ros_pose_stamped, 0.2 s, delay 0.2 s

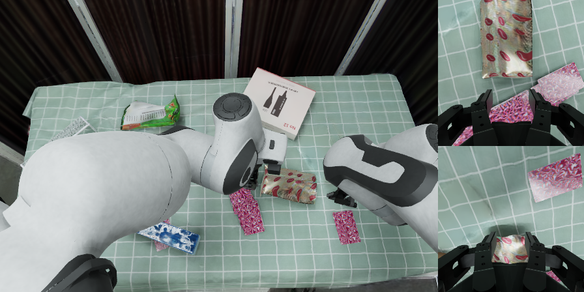R 438 -279 87, 3 22 -97, -99 16 1, 40. L 465 -76 81, -4 -22 -97, -99 15 1, 50. Camera 199 -3 878, 39 3 -92, 6 -100 -1
right_pose: {position: {x: 0.4384, y: -0.2790, z: 0.0865}, orientation: {x: -0.645, y: 0.756, z: 0.075, w: 0.084}}
right_gripper: {position: 0.0402}
left_pose: {position: {x: 0.4645, y: -0.0763, z: 0.0811}, orientation: {x: 0.646, y: -0.755, z: 0.070, w: 0.088}}
left_gripper: {position: 0.0497}

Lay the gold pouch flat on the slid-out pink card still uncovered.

right_pose: {position: {x: 0.4384, y: -0.2760, z: 0.0441}, orientation: {x: -0.650, y: 0.752, z: 0.076, w: 0.083}}
right_gripper: {position: 0.0403}
left_pose: {position: {x: 0.4634, y: -0.0764, z: 0.0410}, orientation: {x: 0.652, y: -0.750, z: 0.071, w: 0.088}}
left_gripper: {position: 0.0502}
